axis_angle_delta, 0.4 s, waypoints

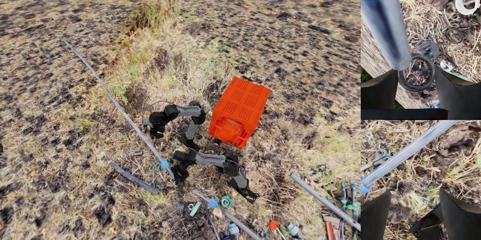R 230 -390 304, 44 -38 -81, -64 -77 1, 68. L 320 -79 123, 66 0 -75, -74 17 -65, 49. Camera 557 176 1324, -42 -42 -81, -71 70 0

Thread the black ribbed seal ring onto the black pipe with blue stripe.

right position: 0.0 0.0 0.0; rotation: -0.15 0.99 -0.01 0.1; gripper: 6.8
left position: 0.3 -0.2 1.9; rotation: -0.35 -0.80 0.49 4.8; gripper: 0.5
